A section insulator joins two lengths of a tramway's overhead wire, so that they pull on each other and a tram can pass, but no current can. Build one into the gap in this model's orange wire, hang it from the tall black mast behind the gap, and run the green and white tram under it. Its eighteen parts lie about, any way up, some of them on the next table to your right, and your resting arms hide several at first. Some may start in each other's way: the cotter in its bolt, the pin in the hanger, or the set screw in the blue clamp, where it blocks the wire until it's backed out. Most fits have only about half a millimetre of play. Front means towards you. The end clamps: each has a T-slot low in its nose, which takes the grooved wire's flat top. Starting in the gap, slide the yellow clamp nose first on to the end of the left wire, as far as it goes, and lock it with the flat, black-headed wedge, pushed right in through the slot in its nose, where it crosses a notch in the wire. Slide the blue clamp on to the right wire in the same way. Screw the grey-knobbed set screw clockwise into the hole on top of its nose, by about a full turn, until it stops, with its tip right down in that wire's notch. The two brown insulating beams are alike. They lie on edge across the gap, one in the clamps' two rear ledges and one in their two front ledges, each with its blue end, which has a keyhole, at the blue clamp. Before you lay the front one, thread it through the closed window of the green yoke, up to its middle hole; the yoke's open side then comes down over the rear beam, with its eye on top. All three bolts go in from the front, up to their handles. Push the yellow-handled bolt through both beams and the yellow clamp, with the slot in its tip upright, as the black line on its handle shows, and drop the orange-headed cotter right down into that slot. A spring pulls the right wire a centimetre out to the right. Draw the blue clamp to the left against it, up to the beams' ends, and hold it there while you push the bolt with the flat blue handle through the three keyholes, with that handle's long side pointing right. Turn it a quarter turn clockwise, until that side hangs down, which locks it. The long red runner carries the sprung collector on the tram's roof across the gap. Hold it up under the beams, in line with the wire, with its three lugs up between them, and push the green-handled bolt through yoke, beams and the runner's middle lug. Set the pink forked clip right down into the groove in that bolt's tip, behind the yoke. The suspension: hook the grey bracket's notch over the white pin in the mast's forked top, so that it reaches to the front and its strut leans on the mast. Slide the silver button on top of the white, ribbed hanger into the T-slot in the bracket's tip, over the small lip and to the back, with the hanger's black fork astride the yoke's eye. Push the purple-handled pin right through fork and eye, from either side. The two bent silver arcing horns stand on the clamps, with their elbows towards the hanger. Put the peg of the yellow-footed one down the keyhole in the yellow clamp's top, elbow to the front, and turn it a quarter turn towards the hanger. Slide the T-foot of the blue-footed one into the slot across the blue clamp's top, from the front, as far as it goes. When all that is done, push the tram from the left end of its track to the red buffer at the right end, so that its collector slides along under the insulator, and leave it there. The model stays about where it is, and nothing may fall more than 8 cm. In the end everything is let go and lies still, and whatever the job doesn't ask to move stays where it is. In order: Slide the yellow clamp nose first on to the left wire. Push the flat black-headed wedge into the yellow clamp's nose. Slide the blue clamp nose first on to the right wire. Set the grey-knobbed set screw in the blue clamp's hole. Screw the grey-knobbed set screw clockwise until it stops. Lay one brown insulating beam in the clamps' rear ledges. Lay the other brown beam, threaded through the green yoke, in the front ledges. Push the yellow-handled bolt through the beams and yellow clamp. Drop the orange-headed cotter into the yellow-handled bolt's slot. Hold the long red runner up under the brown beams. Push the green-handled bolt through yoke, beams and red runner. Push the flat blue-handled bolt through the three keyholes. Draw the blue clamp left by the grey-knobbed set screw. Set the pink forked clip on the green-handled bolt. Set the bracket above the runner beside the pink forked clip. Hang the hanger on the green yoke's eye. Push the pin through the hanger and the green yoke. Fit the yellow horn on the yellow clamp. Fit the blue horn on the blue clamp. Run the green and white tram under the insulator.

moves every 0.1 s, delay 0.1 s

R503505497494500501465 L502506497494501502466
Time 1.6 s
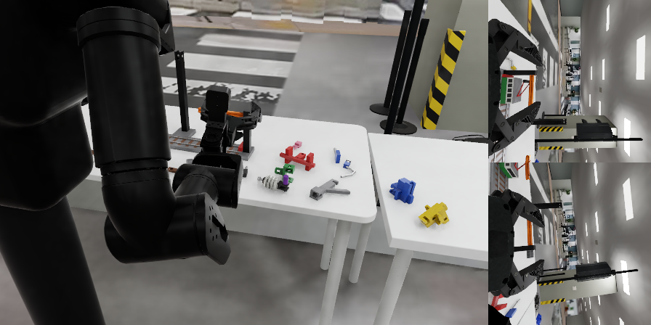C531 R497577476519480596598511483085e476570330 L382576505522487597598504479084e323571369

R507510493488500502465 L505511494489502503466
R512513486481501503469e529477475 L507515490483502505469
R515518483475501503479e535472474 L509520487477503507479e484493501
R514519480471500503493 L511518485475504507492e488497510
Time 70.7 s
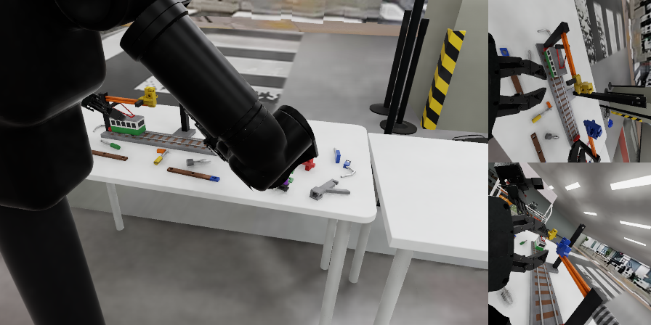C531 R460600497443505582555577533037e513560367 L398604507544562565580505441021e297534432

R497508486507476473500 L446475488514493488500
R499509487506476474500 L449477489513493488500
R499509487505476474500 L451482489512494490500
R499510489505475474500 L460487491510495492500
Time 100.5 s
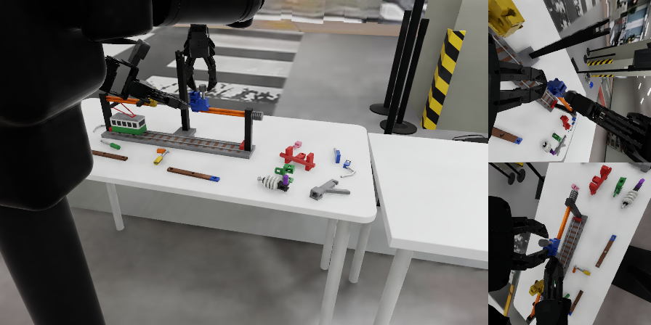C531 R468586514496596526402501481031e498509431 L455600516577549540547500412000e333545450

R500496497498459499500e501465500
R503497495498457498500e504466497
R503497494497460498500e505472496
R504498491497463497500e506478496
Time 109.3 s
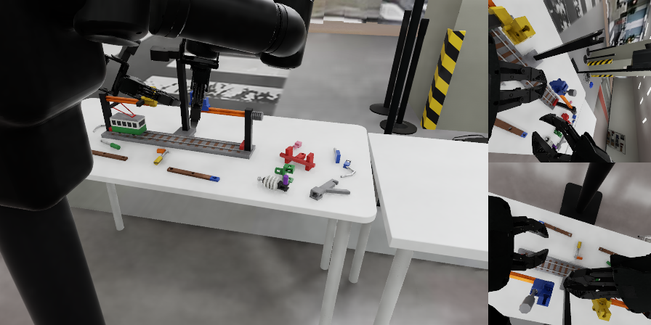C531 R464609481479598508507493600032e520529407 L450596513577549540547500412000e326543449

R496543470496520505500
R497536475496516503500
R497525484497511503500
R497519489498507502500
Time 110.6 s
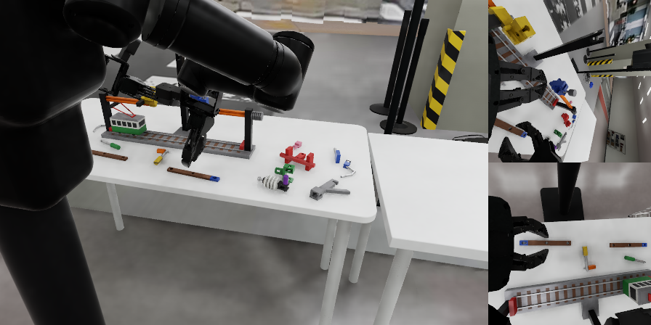C531 R461631470475596509535500594032e518543399 L450596513577549540547500412000e326543449

R496517500
R496515500
R498509500499500500467
R499503500499500500467
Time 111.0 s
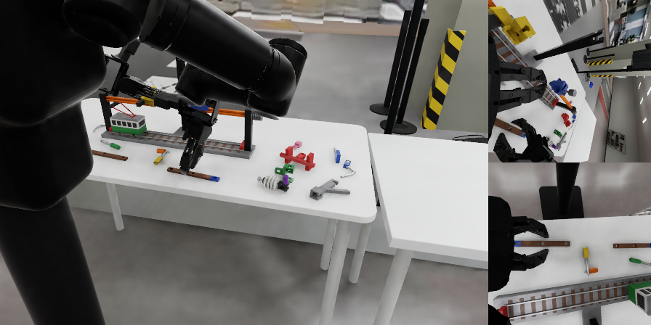C531 R460636470475596509535500594025e515545400 L450596513577549540547500412000e326543449

R500501500500500500476
R500500500500499500483
R500500500500499500483
R500500500500500500483
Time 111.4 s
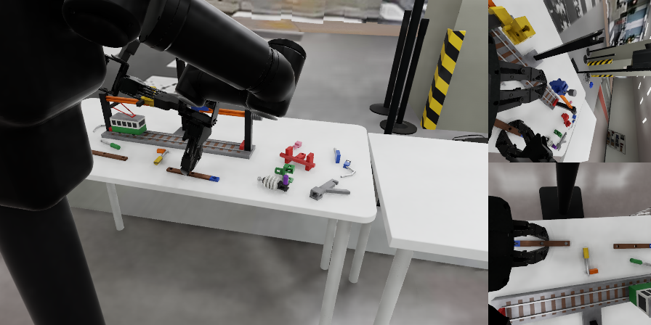C531 R460636470475596509534500594017e515545400 L450596513577549540547500412000e326543449

R500493500
R500485500
R500478501
R500475502
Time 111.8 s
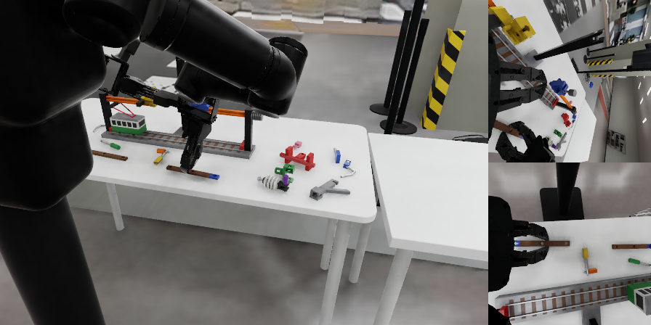C531 R460632470475596508535501594017e516544400 L450596513577549540547500412000e326543449

R500479502
R499483502
R500491500
R499496501
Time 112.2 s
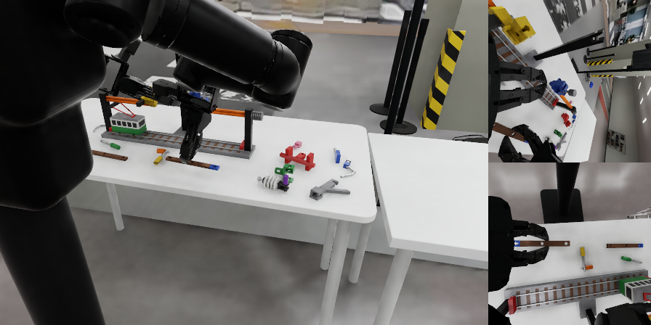C531 R460625470475596509534500594017e518542400 L450596513577549540547500412000e326543449

hold
hold
R499488502501499501490 L496491506502500502500
R498477505503499501490 L491482512505501504500
R497460511506498502490 L484467527512503506500
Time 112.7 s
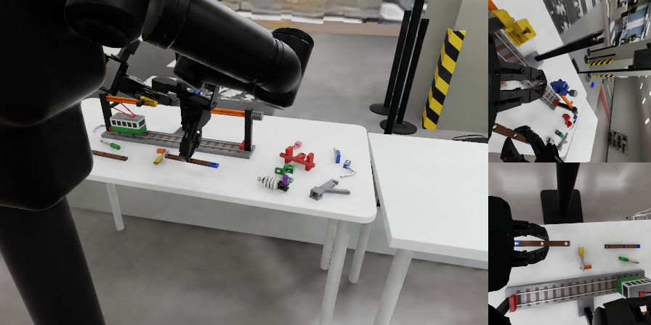C531 R460621471474596510534499594017e519540400 L448594515576551541546503411000e324540450

R494448514508497502490 L478461535516505508500
R494437521513497501490 L470462545519506511500
R492432522516496500490 L466467550522506513500
R492432524520496498490 L461482556524506514500
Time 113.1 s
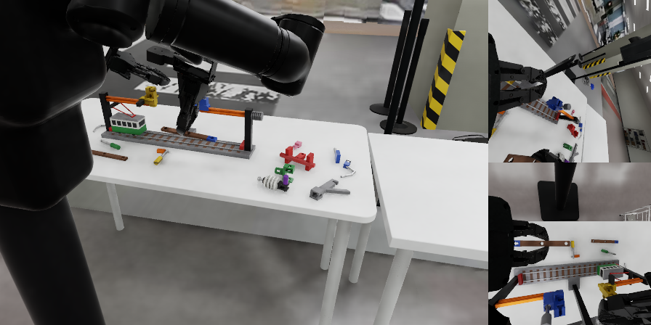C531 R457598477472593524530485594017e522534401 L436579532572549549536535413000e321532453

R492434527523496497490 L460496557524507515500
R491441525524497496490 L460516553522506515500
R491447525525498495490 L462525551521505513500
R490457522525498495490 L469532539515504511500
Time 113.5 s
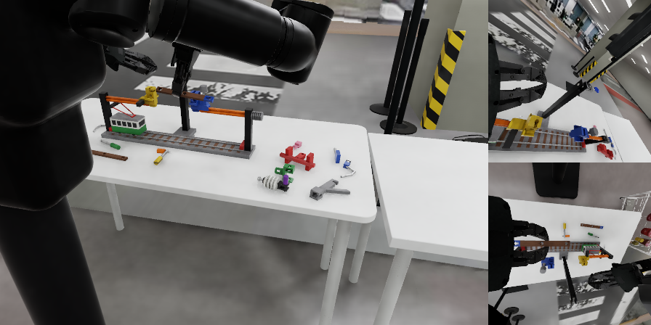C531 R455573489477581554525452584017e524529401 L421580555568544559517569429000e321528455

R491464520524499495490 L474534530511503509500
R491473517523500496490 L483527520508502506500
R490478518523501496490 L488521514505501504500
R489487517523502497490 L494511507
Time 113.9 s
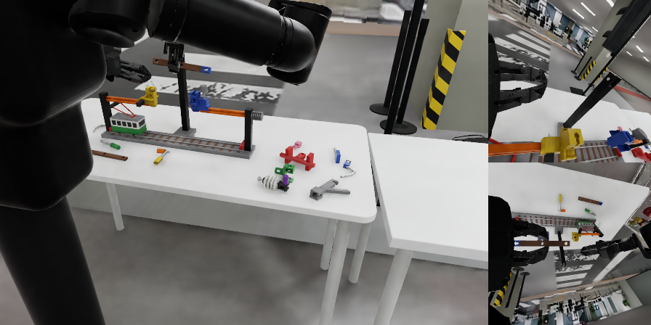C531 R452559499483557580521422559017e523532401 L414590564566542562508578438000e327532456

R489492517523502497490 L497505502
R489501516521503497490
R490506518521504497490
R490515520521504495490
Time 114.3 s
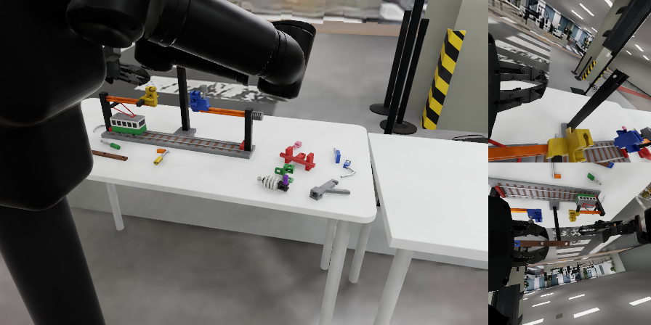C531 R449553508489525596520406526017e517541402 L413591565566542562508579439000e328532456

R491521522521504494490
R489536525518504491490
R489546529516505489490
R490557529509505490490e457531505
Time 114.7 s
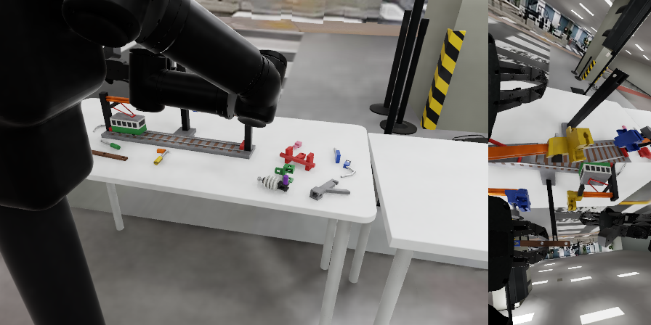C531 R444563519496495600509401495017e505553403 L413592564566542562507579439000e328532456

R492561528502504491490e458524506
R496554522497503494490
R499544517495503496490
R499531511495502498490
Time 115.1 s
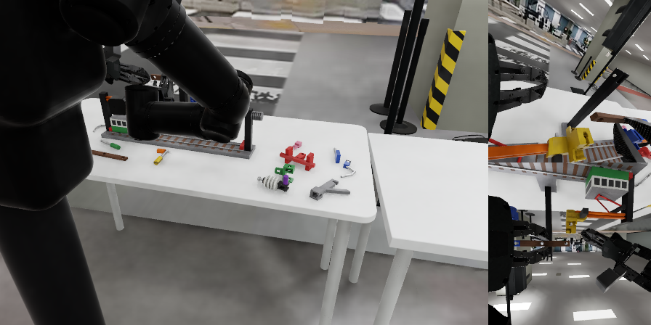C531 R441585528500497600500400497017e491561406 L413592564566542562507579439000e328532456

R498522506496501499490
R499511502
R499504500
hold
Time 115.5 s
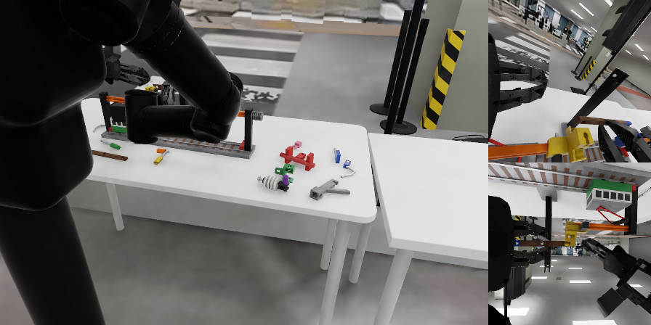C531 R441590530501500600499400500017e488562407 L413592564566542562507579439000e328532456

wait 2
R497504497
R495507495
R495507494
R497506495500499500490
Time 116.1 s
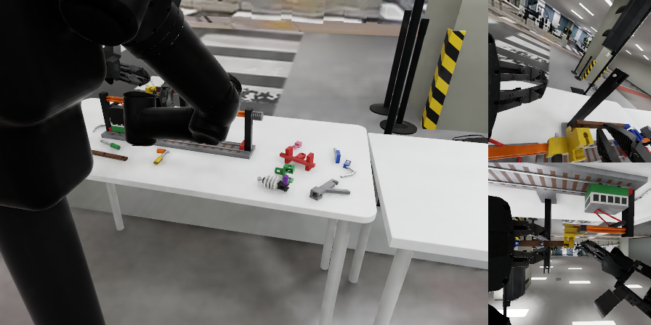C531 R440592528501500600499400500017e487562406 L413592564566542562507579439000e328532456

R498503496
R500503497
R500502498
R500503499
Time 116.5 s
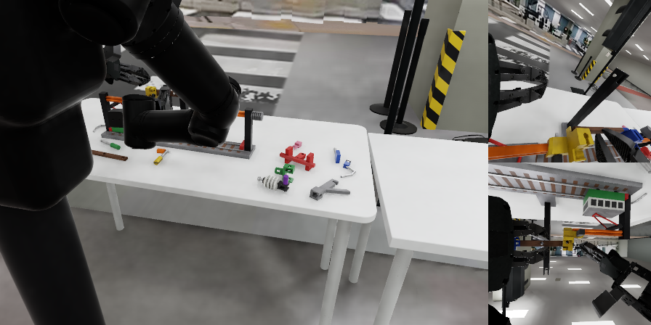C531 R439593527500500600499400500017e487563406 L413592564566542562507579439000e328532456

R499505499
R498505500
R498504500
R499503500
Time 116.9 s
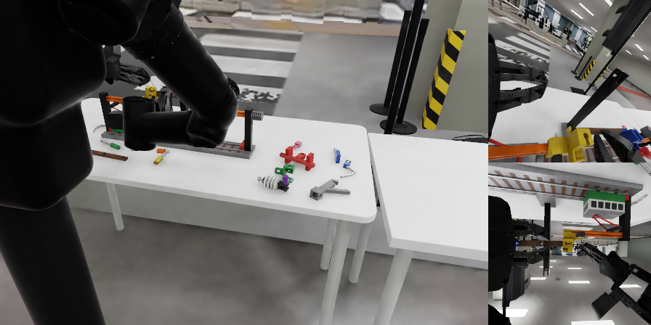C531 R439594527500500600499400500017e486563406 L413592564566542562507579439000e328532456

R499502500
R499502500
R499502499
R500502499
R500502499
R500502499
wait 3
R500501500500500500514 L499497491498500502534
R500501500500500500510 L497495482497500504534
